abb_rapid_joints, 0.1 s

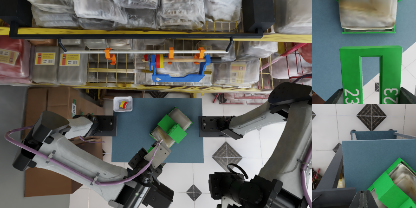R joints 149 70 72 -81 0 -31, -190 -198 215, -16 10 -98, 0 99 10, 0. L joints -121 96 82 -74 -12 -79, -130 29 156, 16 -13 -98, -67 -74 -1, 46. Camera 0 -4 775, 13 2 -99, 1 -100 -2
T_ROB_R: MoveAbsJ [149.3,70.4,72.4,-81.1,0.3,-30.8], vmax, fine, tool0;
T_ROB_R: g_MoveTo 0.0;
T_ROB_L: MoveAbsJ [-121.2,96.0,81.7,-73.9,-11.9,-78.9], vmax, fine, tool0;
T_ROB_L: g_MoveTo 45.7;

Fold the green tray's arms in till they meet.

T_ROB_R: MoveAbsJ [149.6,69.8,71.7,-80.5,-0.3,-30.6], vmax, fine, tool0;
T_ROB_L: g_MoveTo 0.0;
